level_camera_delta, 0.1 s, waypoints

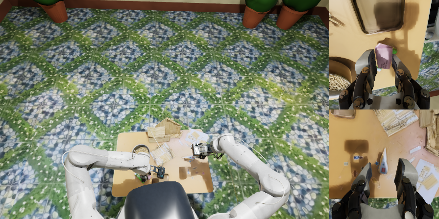R 207 1153 327, -68 73 -2, -7 -4 100, 44. L -95 1228 193, 4 99 -13, -15 -13 -98, 29. Camera 1275, 2 87 49, 100 -2 0

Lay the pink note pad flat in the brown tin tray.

R500499500500500500499 L516501492500500500495
